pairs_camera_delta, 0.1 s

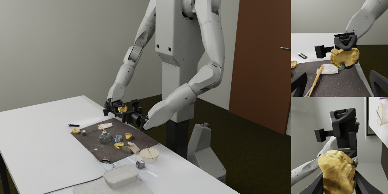R -140 80 1954, 49 8 -87, 23 95 21, 41. L -111 91 1872, -54 -28 79, 84 -18 51, 88. Base. Head 0 57. Camera 901, 0 -94 -34

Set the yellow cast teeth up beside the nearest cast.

R: position x=-3 y=-2 z=-3 rotation rx=-0.2 ry=+0.0 rz=+0.2 grip=-13 | L: position x=-2 y=-2 z=+0 rotation rx=+0.0 ry=+0.0 rz=+0.3 grip=+2 | base forward=+0 left=+0 turn_left=+0.0 | head pan=+0.0 tilt=+0.1
